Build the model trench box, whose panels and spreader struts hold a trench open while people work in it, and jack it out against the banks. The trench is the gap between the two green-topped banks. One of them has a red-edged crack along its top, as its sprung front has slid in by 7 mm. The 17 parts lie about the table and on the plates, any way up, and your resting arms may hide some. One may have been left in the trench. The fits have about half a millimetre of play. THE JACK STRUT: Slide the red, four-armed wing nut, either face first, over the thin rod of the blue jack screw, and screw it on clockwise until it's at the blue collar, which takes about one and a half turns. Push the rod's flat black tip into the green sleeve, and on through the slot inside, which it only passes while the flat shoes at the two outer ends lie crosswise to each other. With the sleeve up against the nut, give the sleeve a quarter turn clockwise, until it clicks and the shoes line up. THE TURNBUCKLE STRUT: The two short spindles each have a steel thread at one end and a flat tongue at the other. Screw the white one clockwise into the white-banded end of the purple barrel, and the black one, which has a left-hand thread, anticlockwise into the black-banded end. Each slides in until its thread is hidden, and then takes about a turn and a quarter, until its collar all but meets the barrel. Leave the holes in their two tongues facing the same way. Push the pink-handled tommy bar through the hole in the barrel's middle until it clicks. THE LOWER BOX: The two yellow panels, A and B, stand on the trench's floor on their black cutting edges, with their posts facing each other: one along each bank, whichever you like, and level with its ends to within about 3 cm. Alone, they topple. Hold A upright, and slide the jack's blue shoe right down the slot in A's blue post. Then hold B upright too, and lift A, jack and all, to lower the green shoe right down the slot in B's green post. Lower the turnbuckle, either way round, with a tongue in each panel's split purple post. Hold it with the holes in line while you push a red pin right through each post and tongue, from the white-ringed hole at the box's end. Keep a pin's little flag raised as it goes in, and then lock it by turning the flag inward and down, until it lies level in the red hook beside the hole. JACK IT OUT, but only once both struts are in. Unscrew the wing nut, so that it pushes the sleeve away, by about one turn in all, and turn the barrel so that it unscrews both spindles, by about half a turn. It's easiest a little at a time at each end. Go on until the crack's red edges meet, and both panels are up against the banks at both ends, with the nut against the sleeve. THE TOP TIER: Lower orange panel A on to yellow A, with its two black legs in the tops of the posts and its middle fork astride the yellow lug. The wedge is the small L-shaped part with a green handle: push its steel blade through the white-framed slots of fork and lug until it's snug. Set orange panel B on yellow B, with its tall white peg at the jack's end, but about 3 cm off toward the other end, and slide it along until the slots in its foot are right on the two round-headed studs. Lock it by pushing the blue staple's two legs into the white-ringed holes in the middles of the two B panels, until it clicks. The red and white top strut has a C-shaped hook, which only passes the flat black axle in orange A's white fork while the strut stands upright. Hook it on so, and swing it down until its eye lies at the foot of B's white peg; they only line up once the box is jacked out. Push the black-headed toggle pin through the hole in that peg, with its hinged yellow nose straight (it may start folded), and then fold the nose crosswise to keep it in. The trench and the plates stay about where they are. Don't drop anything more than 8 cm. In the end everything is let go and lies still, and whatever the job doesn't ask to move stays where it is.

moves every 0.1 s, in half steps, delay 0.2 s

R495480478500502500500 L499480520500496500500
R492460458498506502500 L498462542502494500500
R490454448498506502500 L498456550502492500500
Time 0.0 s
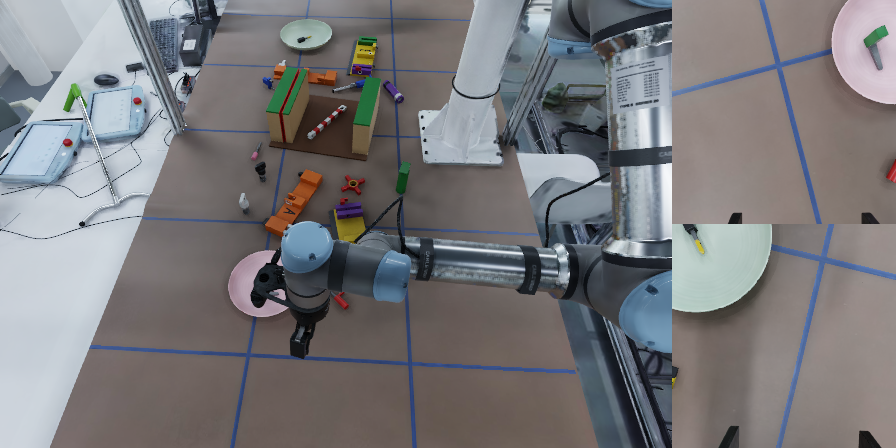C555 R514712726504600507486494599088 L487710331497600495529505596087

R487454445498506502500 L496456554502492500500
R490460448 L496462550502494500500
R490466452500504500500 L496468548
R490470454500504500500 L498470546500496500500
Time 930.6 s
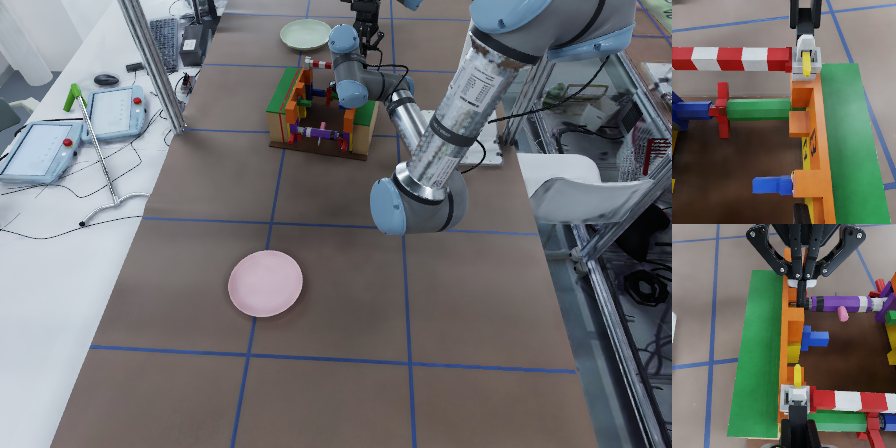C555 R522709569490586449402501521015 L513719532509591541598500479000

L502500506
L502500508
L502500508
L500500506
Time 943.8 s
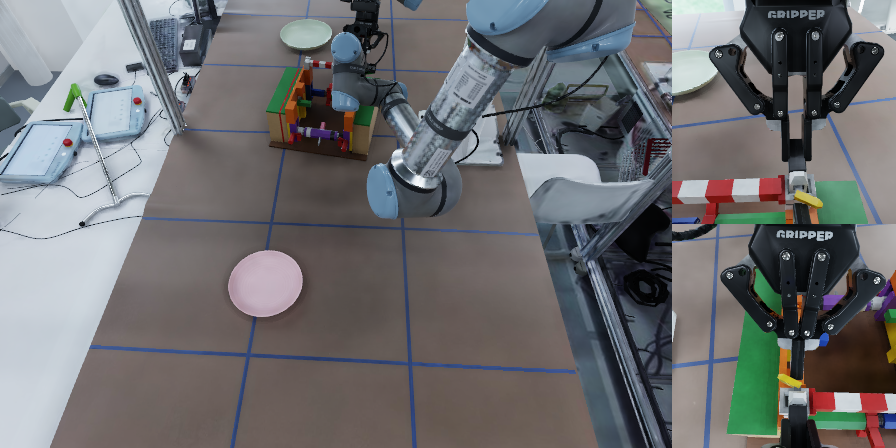C555 R522709570490586449402501521015 L520711558516570569597500478000

L506500500
L506500500
L506500500
L508500500
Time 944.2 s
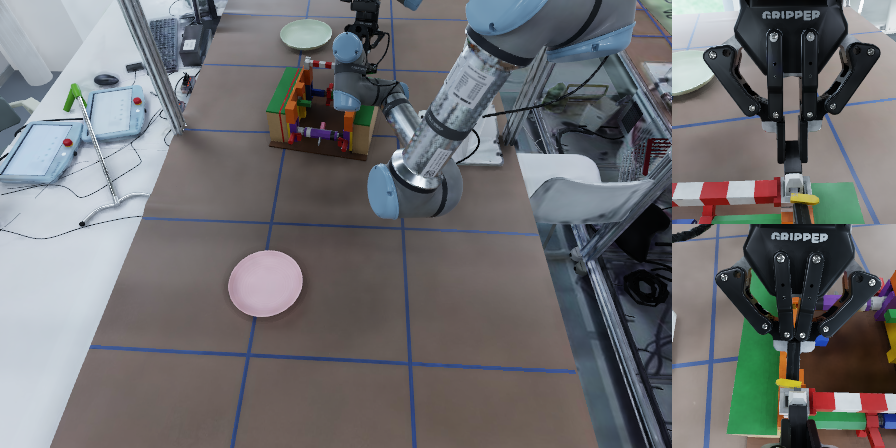C555 R522709570490586449402501521015 L521711558516570569597500478000

L508500500
L508500498
L508500500
L500500500
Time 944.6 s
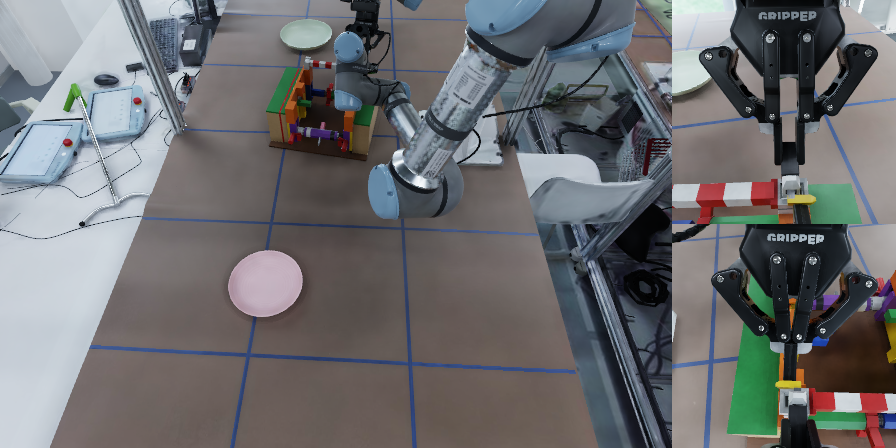C555 R522709570490586449402501521015 L522711559516570569597500478000

L500500500
L498500498
hold
L498498492
L495494488
L495492484
L493490480
L491490478
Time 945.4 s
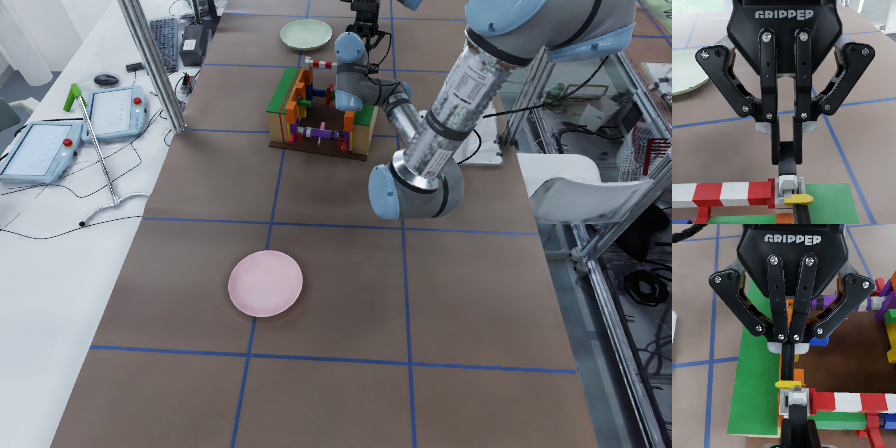C555 R522709570490586449402501521015 L522711558516570569597500478000

L491492478
L493494482
L493480486
L496464490
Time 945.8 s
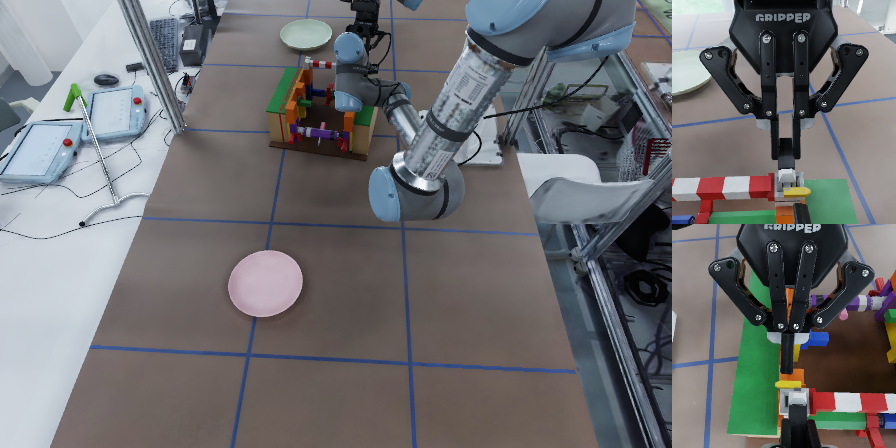C555 R522709570490586449402501521015 L522710557516570569597500477000

L496466492
L496474494
L496484494
L496492496
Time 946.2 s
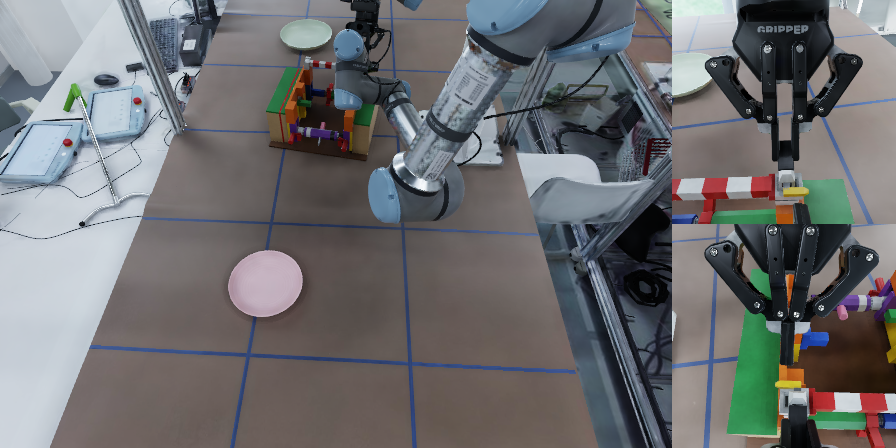C555 R522709570490586449402501521015 L522707556516570569597500477000

L496496496
L496498496
L496498496
L496500496
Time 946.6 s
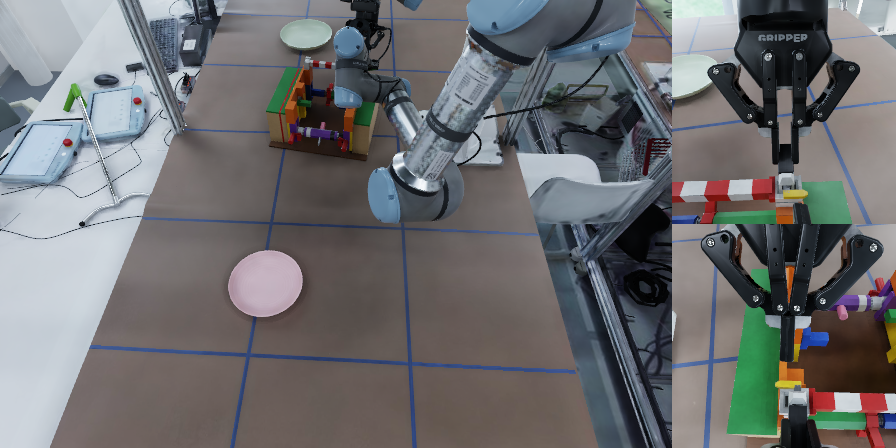C555 R522709570490586449402501521015 L522705555516570569597500477000

hold
hold
hold
hold
hold
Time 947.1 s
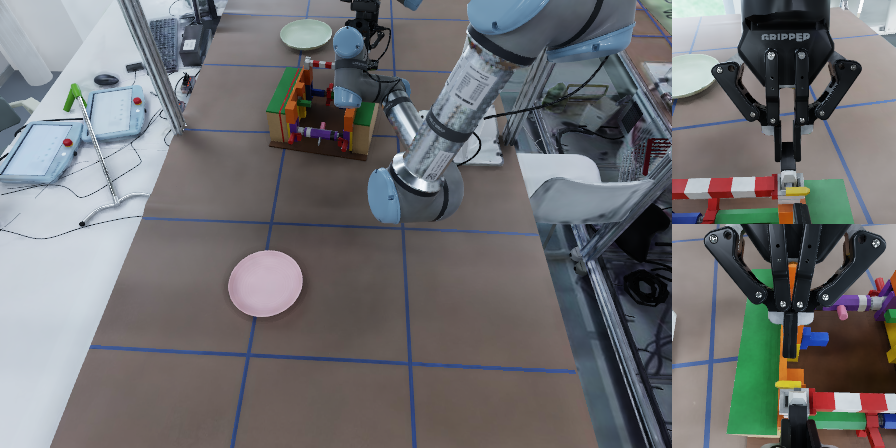C555 R522709570490586449402501521015 L521705555516570569597500478000

L496494492
L489490482502500502500
L485486473502498504500
R500500498 L480480467504498506500
L478480465504498506500
L483484473504498506500
R500500498500500500520 L483486471504500506500
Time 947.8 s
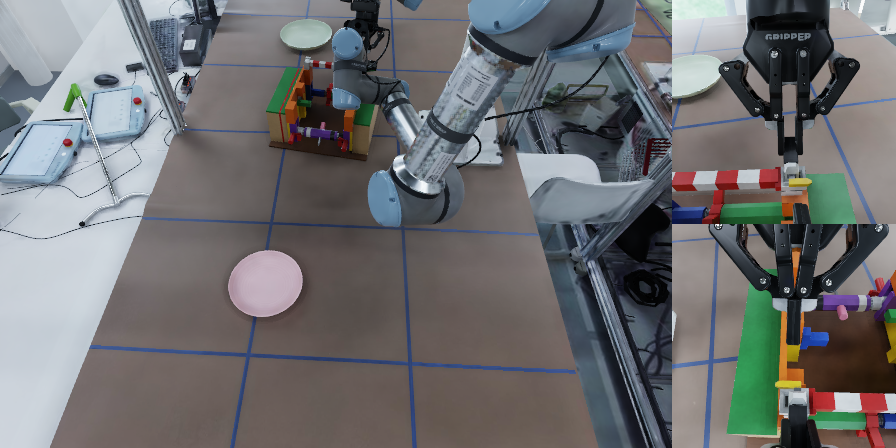C555 R522709570490586449402501521015 L520704553515570570598501478000

R500500500500500500520 L481490469502500506500
R500500500500500500520 L478492465
R500500500500500500520 L476492461502498504500
R500500500500500500515 L476492459504498504500
